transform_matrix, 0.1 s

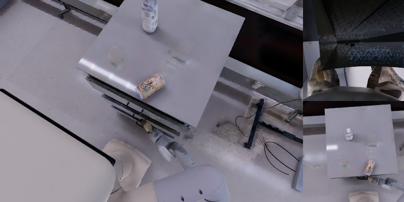R 313 -5 -421, 27 94 -20, -6 -19 -98, 66. Camera 192 -141 657, 25 14 -96, 50 -87 0
matrix: 0.961 -0.055 0.270 0.313 -0.275 -0.194 0.942 -0.005 0.000 -0.979 -0.202 -0.421; gripper: 0.066

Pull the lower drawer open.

matrix: 0.964 -0.053 0.261 0.312 -0.267 -0.186 0.946 0.003 -0.002 -0.981 -0.194 -0.420; gripper: 0.058
